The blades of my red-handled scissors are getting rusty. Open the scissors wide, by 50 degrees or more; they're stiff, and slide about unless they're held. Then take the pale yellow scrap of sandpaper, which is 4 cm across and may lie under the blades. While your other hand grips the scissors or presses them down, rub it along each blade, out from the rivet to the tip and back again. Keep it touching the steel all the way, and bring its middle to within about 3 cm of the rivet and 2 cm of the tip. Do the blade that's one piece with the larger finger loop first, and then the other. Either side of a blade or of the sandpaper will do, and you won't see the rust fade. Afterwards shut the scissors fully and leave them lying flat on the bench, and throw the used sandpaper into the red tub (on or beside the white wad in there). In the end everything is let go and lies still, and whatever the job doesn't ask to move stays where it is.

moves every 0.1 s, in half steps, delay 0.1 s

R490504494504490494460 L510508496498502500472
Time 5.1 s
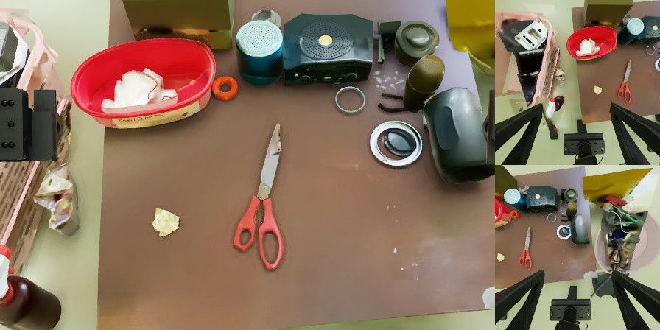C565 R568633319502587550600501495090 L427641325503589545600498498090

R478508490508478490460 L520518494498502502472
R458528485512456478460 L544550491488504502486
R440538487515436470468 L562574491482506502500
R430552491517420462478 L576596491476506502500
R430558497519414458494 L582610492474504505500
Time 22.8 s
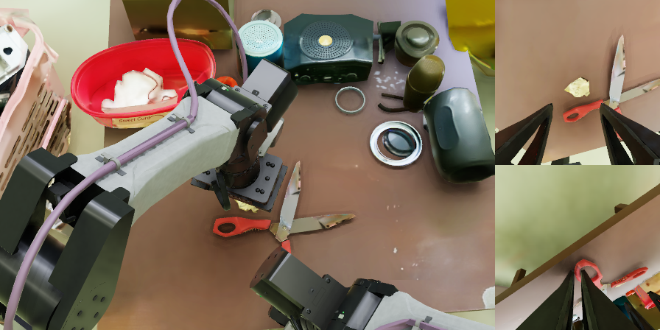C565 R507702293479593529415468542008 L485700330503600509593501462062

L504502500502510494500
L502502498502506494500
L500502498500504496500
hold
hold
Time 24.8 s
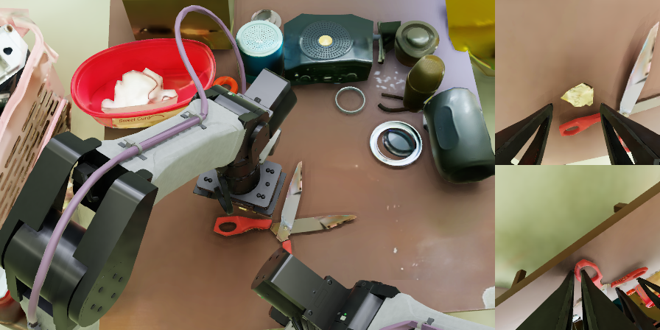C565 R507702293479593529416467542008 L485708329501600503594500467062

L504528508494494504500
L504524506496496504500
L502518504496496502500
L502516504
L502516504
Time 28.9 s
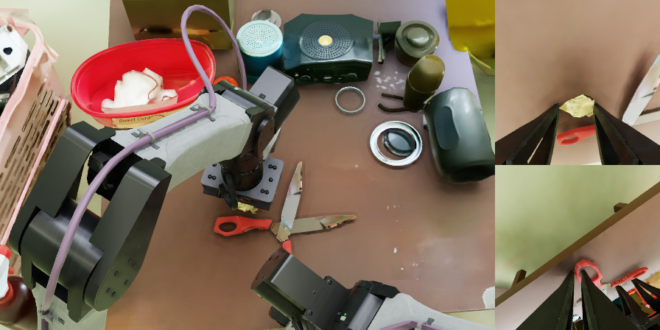C565 R507702293479593529416467542008 L485710330499600500596501470045

L538446501506480498500
L558452501510470498500
L566462499510464498500
L566470499510460500500
L564474501508456500500
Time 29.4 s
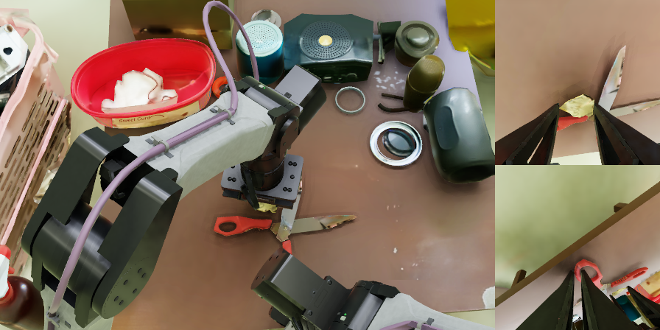C565 R507702293479593529416467542008 L496706328500600502599500483045

L548482503508462500500
L534486507508468500500
L516484510508478500500
L508480514510486500500
L508480514508492500500
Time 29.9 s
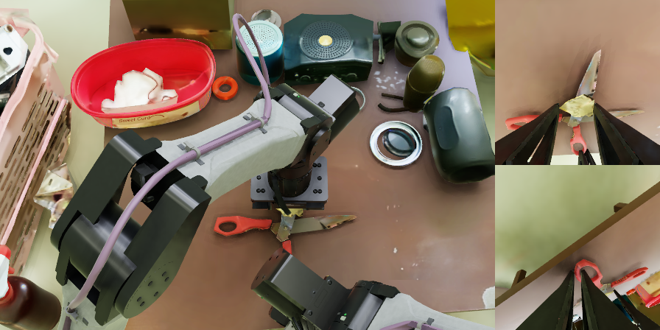C565 R507702293479593529416467542008 L502707326500600502600500499045

L506480514508494500500
L506480514508496500500
L506480514508498500500
L506480512508498500500
L504482510506500500500
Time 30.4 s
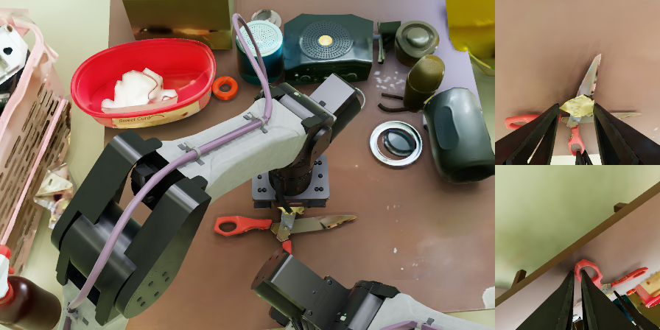C565 R507702293479593529416467542008 L503707327499600504600501501045

L502488504
L500490502
L498492498
L500492498
L500492498
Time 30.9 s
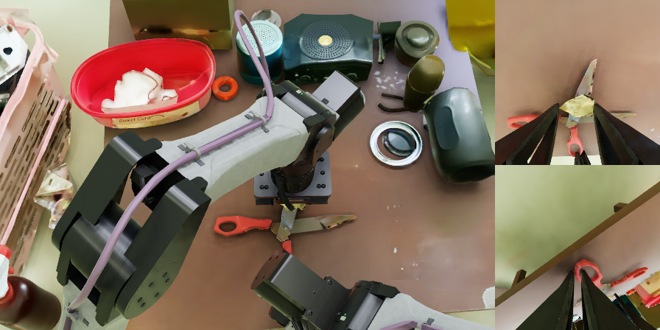C565 R507702293479593529416467542008 L503706328499600505600501501045

L502492500
L502492500
L502494502
L502494502
L502494502
L502494502
L502494502
L502494502
hold
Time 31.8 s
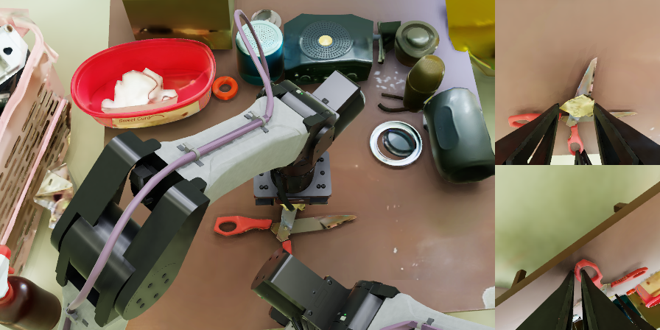C565 R507702293479593529416467542008 L503705328499600505600501501045

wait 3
L500506498
L500512494
L500516494
L500520494
L498524492
L496526492
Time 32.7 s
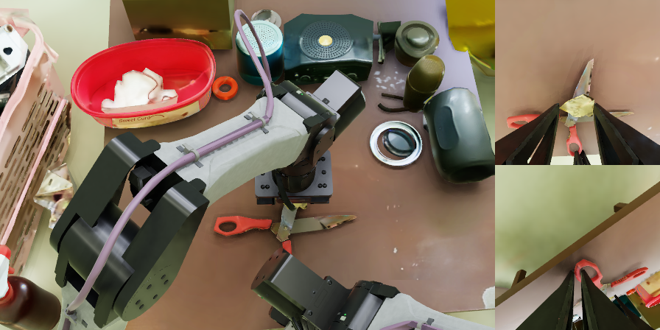C565 R507702293479593529416467542008 L503706328500600506600500500045

L496524492
L496522492
L494520492
L494520492
L494520492
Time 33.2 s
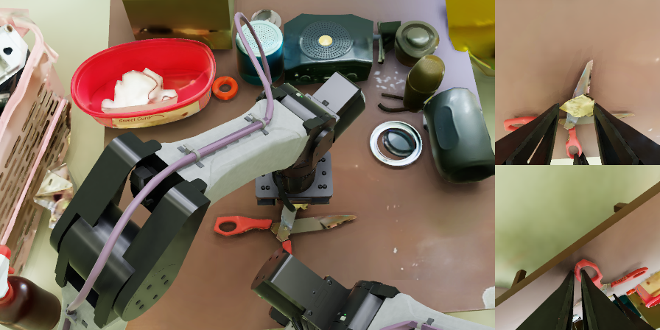C565 R507702293479593529416467542008 L504706328500600507600500500045

L494518492
L494516492
L496514494
L498510496
L500508498
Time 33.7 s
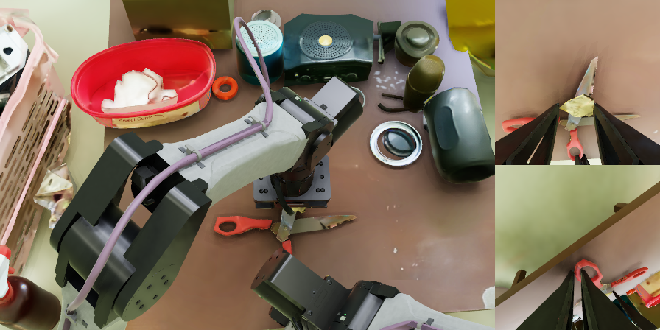C565 R507702293479593529416467542008 L503708327500600506600500500045

L500506498
L500506498
L500506498
L498506498
L498506498
L498506498
L498506498
L498506498
L498506498
L498506498
L500500498500500500514
L500496498500502500508
L500494498
L502490500
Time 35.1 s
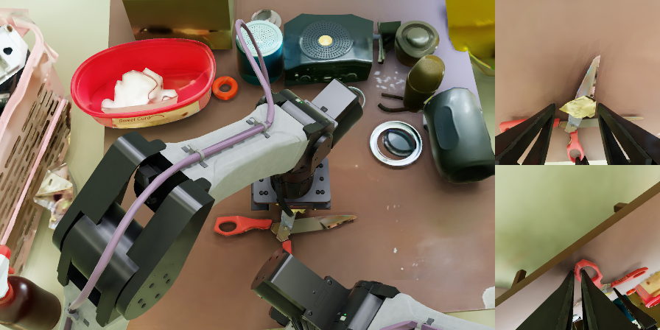C565 R507702293479593529416467542008 L503709327499600505600501500055

L502494500
L500498498500500500500
hold
L502496500
L504494500
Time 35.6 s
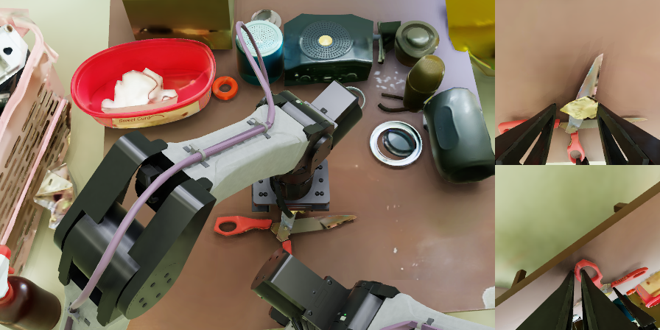C565 R507702293479593529416467542008 L502710327498600505600502500053

L504492502
L504492502
L502492502
L502490502
L502490502
L502492502
L502492502
L502492502
L502492502
L502492502
L504482504504502496500
L504474504504502496500
L504480504
L502488502502500498500
L500492500
L500492500
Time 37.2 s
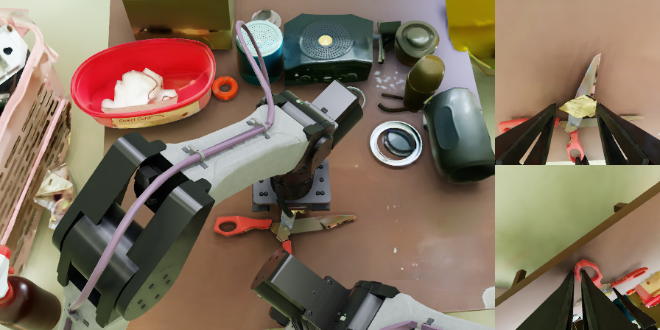C565 R507702293479593529416467542008 L503709327499600505600501500053

L500492500
L500492500
L500492500
L500492500
L500492500
L500492500
L500494500
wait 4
L500506500
L500512500
L500510500
L500510500
L500510500
L502510502
L502508502
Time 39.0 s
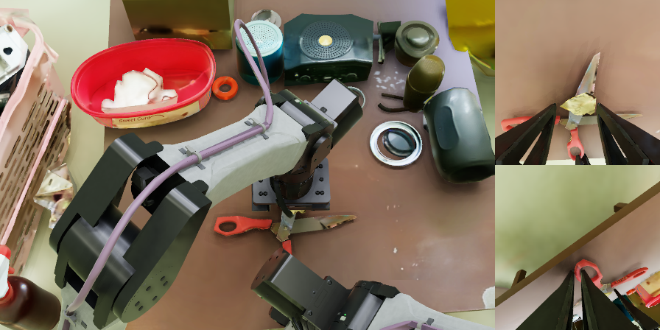C565 R507702293479593529416467542008 L503708326499600505600501500053

L502508502
L502508502
L500508500
L500506498
L498506498
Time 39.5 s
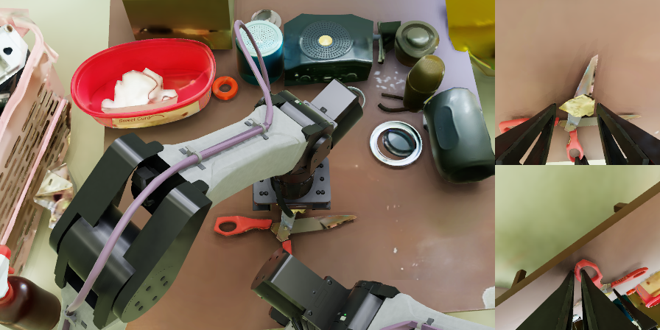C565 R507702293479593529416467542008 L503708327500600506600500500053

L498506498
L498506498
L498506498
L498506498
L498506498
L498504498
L498504498
L498504498
L498504498
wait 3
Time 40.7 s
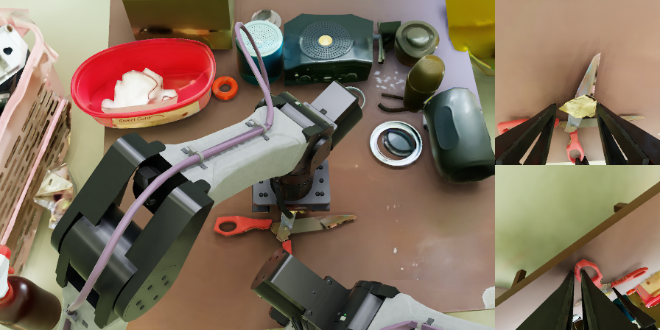C565 R507702293479593529416467542008 L503709327500600506600500500053

hold
L500500502500500500493
L500498502500500500493
L500500502500500500487
L500498502500500500487
L500498502500500500487
L500498502500500500493
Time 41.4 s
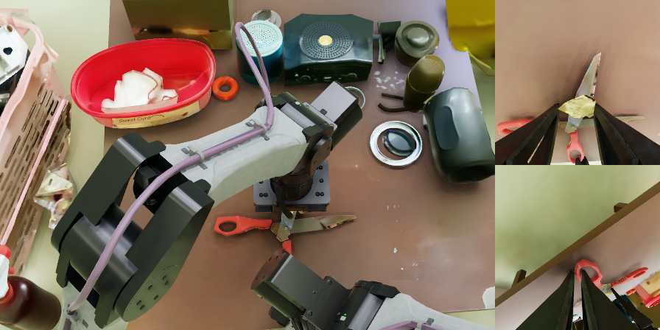C565 R507702293479593529416467542008 L503709327500600506600500500045

L500498502500500500493
L502498502500500500493
hold
hold
hold
L500496494494502500490
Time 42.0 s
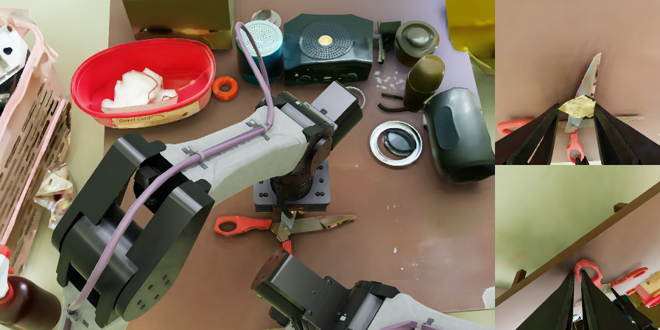C565 R507702293479593529416467542008 L503709327499600505600501500045

L500492488490502498490
L498488480494502496490
L495486474500502496490
L494488476
L492488476
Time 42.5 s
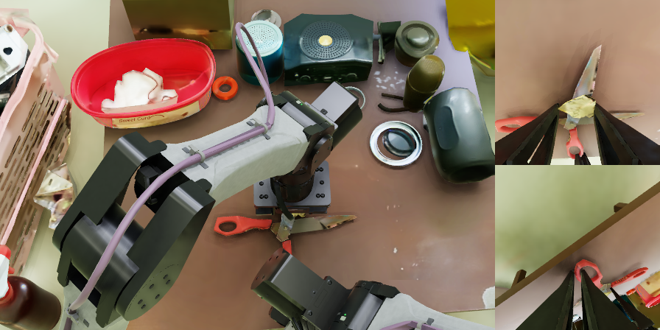C565 R507702293479593529416467542008 L503709324500600502600500500045

L496492482
L498496488502500500490
L498498492
L498502494498500502490
L500500500
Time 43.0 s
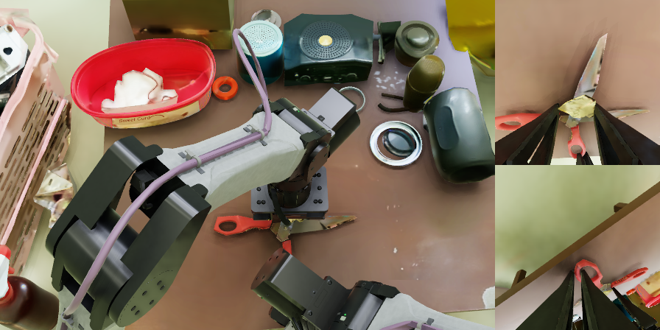C565 R507702293479593529416467542008 L502709323500600503600500500045

L502500508496500502490
L504500516492500502490
L506500524490500500490
L507498532484502500490
L503498538480502500490
